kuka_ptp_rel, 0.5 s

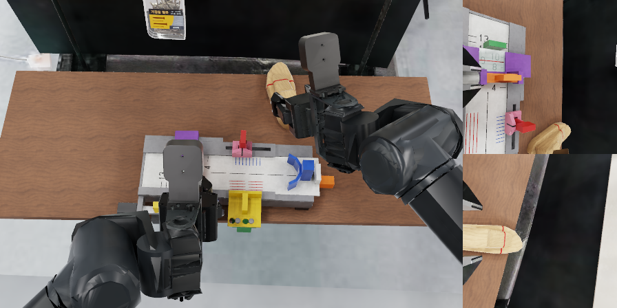R joints -42 -30 51 -85 -67 42 -26, 603 -109 194, 69 25 -68, 34 -94 -1, 50. L joints -9 19 -40 -116 66 42 73, 431 46 194, 72 3 -69, 4 -100 0, 14. Camera 144 -27 936, 42 2 -91, 5 -100 0

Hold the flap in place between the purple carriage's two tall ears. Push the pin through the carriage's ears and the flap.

R: PTP_REL {A1 -0.07, A2 3.18, A3 -0.86, A4 4.22, A5 -0.19, A6 -0.76, A7 -3.93}
R: GRIP(50.4)
L: GRIP(0.0)
